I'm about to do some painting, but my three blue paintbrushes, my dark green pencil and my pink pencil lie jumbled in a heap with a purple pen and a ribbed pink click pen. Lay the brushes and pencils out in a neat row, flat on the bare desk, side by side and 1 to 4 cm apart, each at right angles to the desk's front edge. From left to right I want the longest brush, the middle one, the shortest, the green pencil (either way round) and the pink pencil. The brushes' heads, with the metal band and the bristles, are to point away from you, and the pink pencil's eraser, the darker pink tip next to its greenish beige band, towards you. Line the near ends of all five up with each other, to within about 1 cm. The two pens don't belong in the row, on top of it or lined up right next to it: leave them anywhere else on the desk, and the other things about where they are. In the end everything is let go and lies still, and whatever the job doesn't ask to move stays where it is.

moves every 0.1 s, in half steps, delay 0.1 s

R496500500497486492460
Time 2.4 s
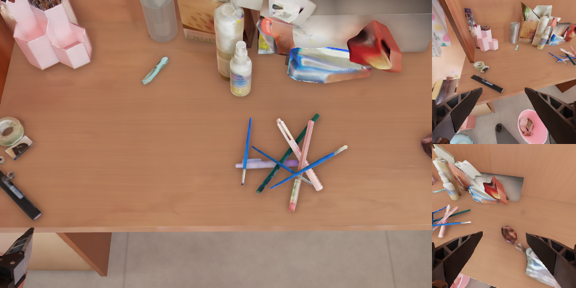C562 R578656323481560577597499525080e558649211 L423653299521559578597501474080e437642181

R492500501493472484460
R488500505492466479460
R484498507492466477474
R477500510492468479486
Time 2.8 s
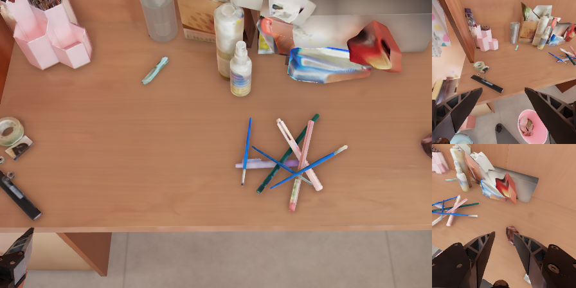C562 R573657323471567568588490547023e568647213 L423653299521559578597501474080e437642181

R473498512494468478500
R471498510493466480500e572468523
R471498512493468480500e576462526
R479500512494468476500
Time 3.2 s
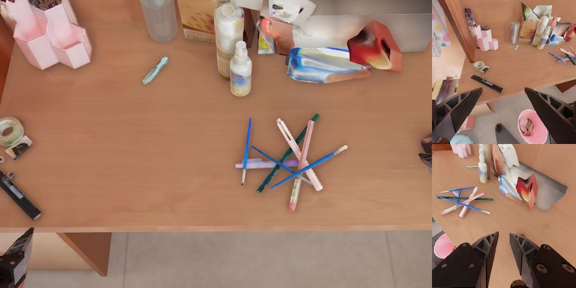C562 R566657325465575557572482567019e580641218 L423653299521559578597501474080e437642181

R475498512494466478500
R473496512492468479500e555454544
R473494514494468478500e556446548
R479496516494468478500
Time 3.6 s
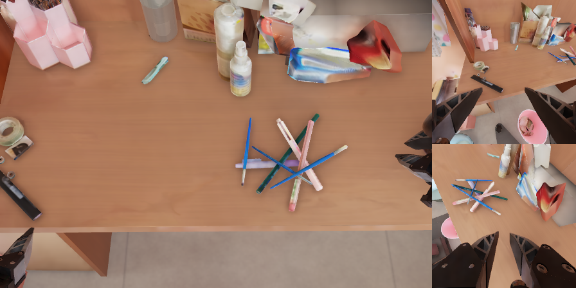C562 R558659326464583543549477584019e590633226 L423653299521559578597501474080e437642181

R477496516494468478500
R473494518497468480500e522452557
R469494518495468480500e520448559
R477492518494468478500
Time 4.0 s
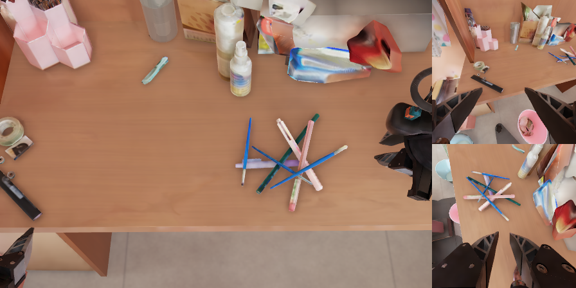C562 R551660327469591527520478596019e593625238 L423653299521559578597501474080e437642181

R473490520497468480500
R467494520497468482500
R461496517495468482500e488456559
R461496517495468482500e490446561
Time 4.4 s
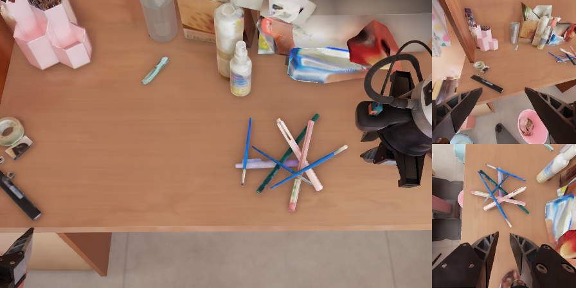C562 R544662329475595517496482598019e592618248 L423653299521559578597501474080e437642181

R474492522497470482500
R481490517499482490500
R479492512499482492500
R482500507497480488500e488464533
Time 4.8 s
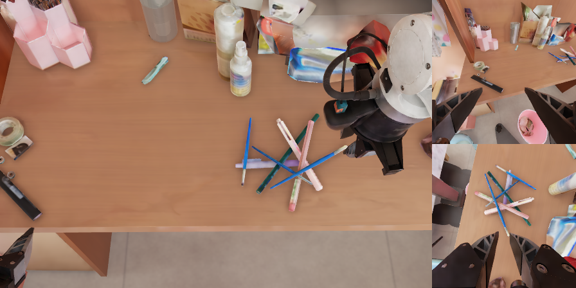C562 R540662331482598511477486596019e589611257 L423653299521559578597501474080e437642181

R483498509497482490500
R489492513500488494500
R488496507497488492500
R488500503495482490500e488464525
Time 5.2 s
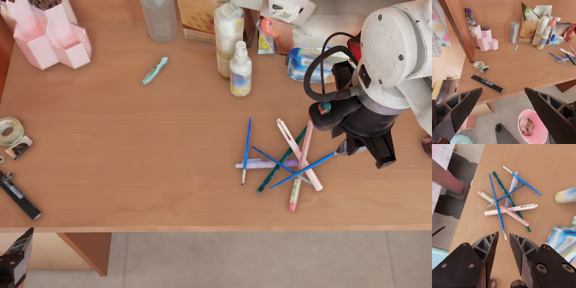C562 R537663332489599505464491593019e586605262 L423653299521559578597501474080e437642181

R488496507497482490500e486464525
R493492511499486490500
R490494507497478488500
R492498505495468482500
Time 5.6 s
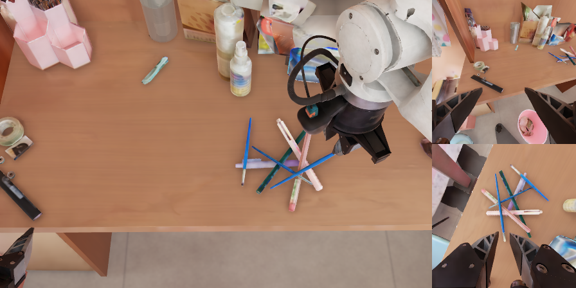C562 R536663332495600502452496588019e584601266 L423653299521559578597501474080e437642181

R494494506497480488500
R495488508
R498496502
hold
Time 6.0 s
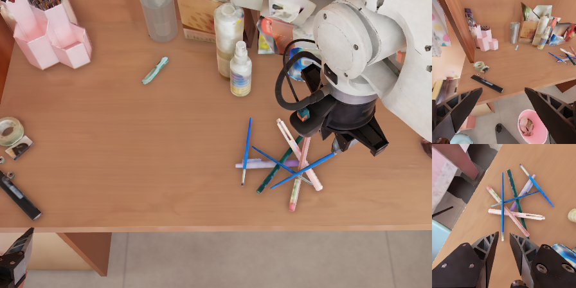C562 R535663333500600500445500583019e581597269 L423653299521559578597501474080e437642181

hold
R498518498491500513500
R498538496484500523500
R502550494482500525500
R495552490482500525500e490506503
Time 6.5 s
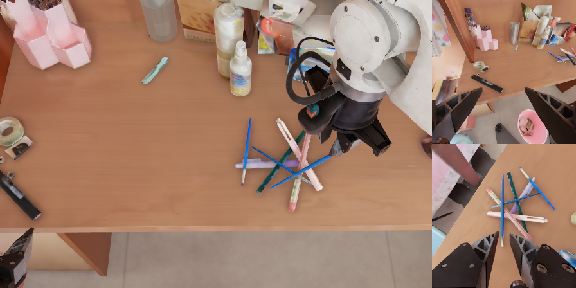C562 R535668332487599491443500582019e580599269 L423653299521559578597501474080e437642181

R493542492489502515500e494494504
R502524500
R496508502
R498506500
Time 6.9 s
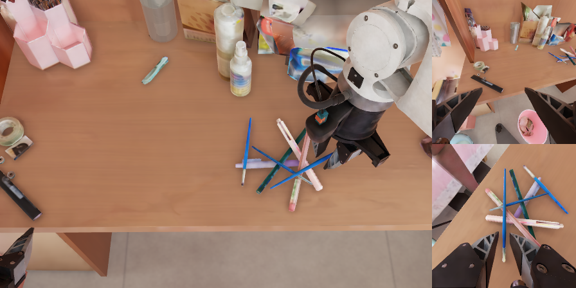C562 R534674331481597487444500583019e579598269 L423653299521559578597501474080e437642181

R500506498e500482506
R500504498e502478506
R506494506502500498486
R502494506502500500486
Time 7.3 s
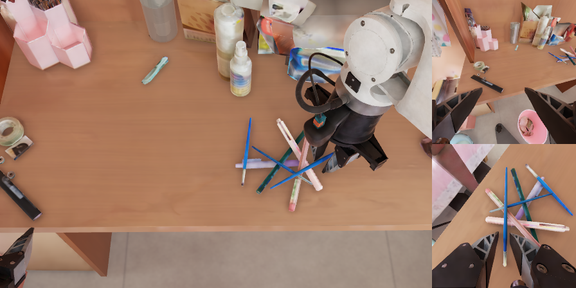C562 R534675331481597487444500583008e579597270 L423653299521559578597501474080e437642181

R502500502500500500495
hold
hold
hold
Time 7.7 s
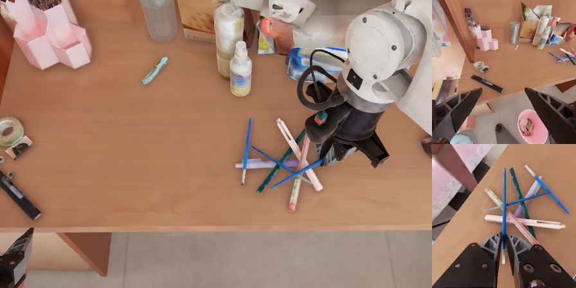C562 R534675331481597487444500583005e580596270 L423653299521559578597501474080e437642181

R500492500500500500506
R500482502
R500470502507500489500
R500460502516500479500
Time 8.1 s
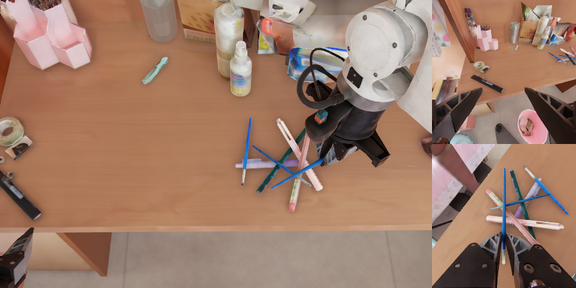C562 R534672331484598488445501583005e580594270 L423653299521559578597501474080e437642181

R498458502520498474500e512450505
R500462502520498474500e505444508
R501470508513498485500
R499482508506498496500
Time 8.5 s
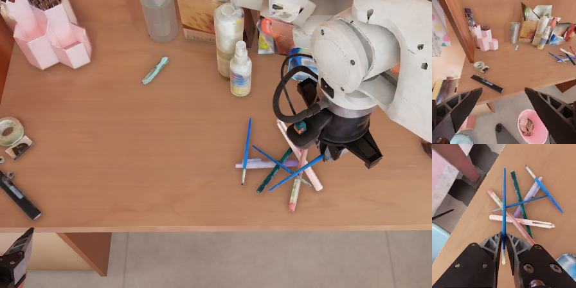C562 R534666331500600500444500583005e582588270 L423653299521559578597501474080e437642181

R502496504
hold
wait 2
R502500502500484500500
R506504504500468500500
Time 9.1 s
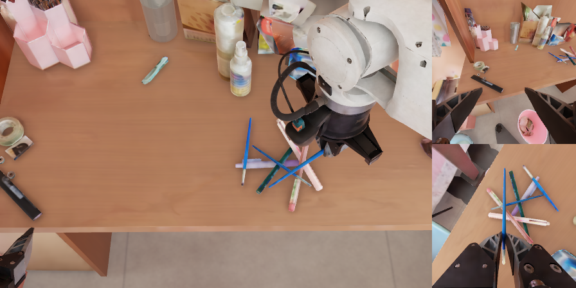C562 R534666331500600500440500580005e582587270 L423653299521559578597501474080e437642181

R517506511500466500500
R523504516500466500500
R525504516502468500500e500480502
R523506516502468500500e500480502
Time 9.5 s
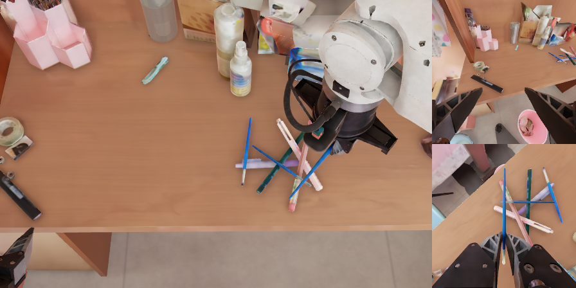C562 R537668333500600500420500560005e582586270 L423653299521559578597501474080e437642181

R525502518502466498500
R525504518502466500500
R521510514500466500500
R521510512500468500500
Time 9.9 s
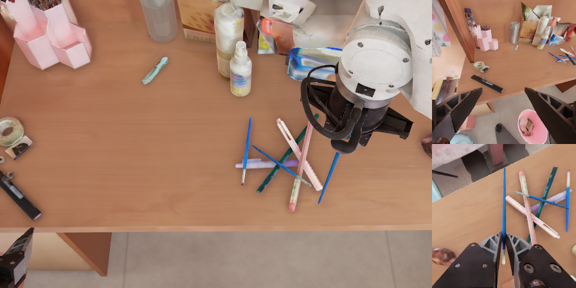C562 R542669337500600501406500534005e582584271 L423653299521559578597501474080e437642181

R515512509500466500500
R510514505500466500500
R508516501500466500500
R506516502500466500500
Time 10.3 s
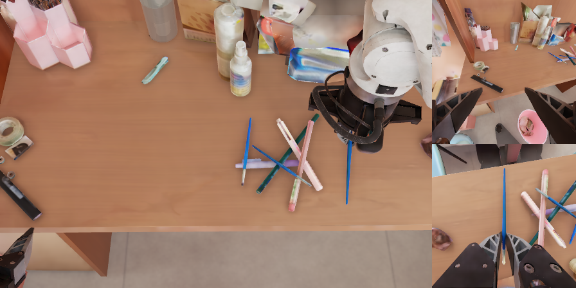C562 R544671338500600501400500507005e582585271 L423653299521559578597501474080e437642181

R504520500500482500500
R502520498
R498516496
R498514498e492494505
